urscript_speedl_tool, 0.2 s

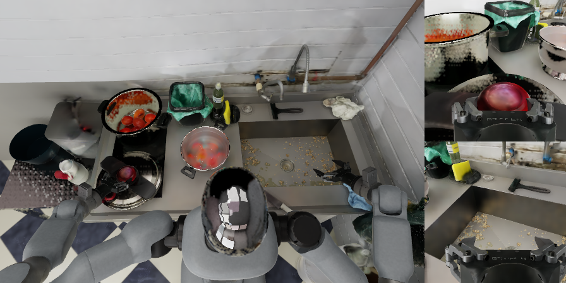R 479 983 434, -36 60 72, 90 4 42, 102. L -408 1023 414, 40 52 76, 89 -1 -46, 79. Camera 1150, -1 87 49, 100 1 0

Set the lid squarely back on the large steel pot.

speedl(in_tool([0.000, 0.000, 0.000, 0.00, 0.00, 0.00]), a=5) # right
rq_move(0) # right
speedl(in_tool([0.198, -0.001, -0.114, 0.00, 0.00, 0.00]), a=5) # left
rq_move(162) # left
